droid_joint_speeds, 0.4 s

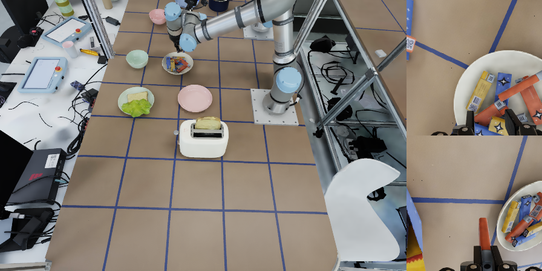R joints 91 -82 118 -144 -68 -184, 543 -129 162, 26 38 -89, -20 92 34, 12. L joints -98 -112 -98 -56 70 146, 580 61 132, 0 -35 -94, -44 84 -32, 37. Camera 456 1138 999, -4 -49 -87, -100 -1 5

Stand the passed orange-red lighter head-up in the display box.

[-0.04, -0.02, -0.03, 0.07, -0.14, -0.15, 1.00, -0.08, -0.08, 0.15, -0.08, 0.19, 0.41, 0.58]
